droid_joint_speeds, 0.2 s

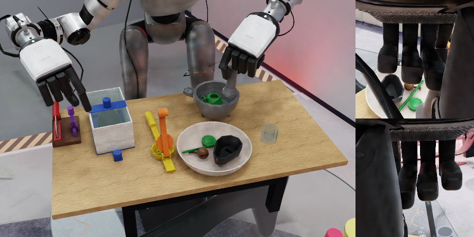R joints -25 -49 -75 18 3 -67 69, 209 -294 360, 15 39 -91, 91 31 29, 46, tips 6 83 206, -10 179 199, -14 78 131, -32 79 122, -51 87 115. L joints -16 67 29 -36 8 -27 -39, 166 96 349, -49 -24 -84, -47 88 3, 23, tips -56 -96 195, -70 -165 185, -50 -79 119, -66 -78 108, -83 -83 96. Camera 949 -281 874, -76 22 -62, 28 96 0

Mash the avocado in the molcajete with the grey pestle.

[0.00, 0.00, 0.00, 0.00, 0.00, 0.00, 0.00, 0.49, 0.000, 0.000, 0.000, 0.000, 0.000, 0.000, 0.000, 0.000, 0.000, 0.000, 0.000, 0.000, 0.000, 0.000, 0.000, 0.33, -0.24, 0.08, -0.07, 0.14, -0.71, -0.01, 1.00, 0.000, 0.000, 0.000, 0.000, 0.000, 0.000, 0.000, 0.000, 0.000, 0.000, 0.000, 0.000, 0.000, 0.000, 0.000]
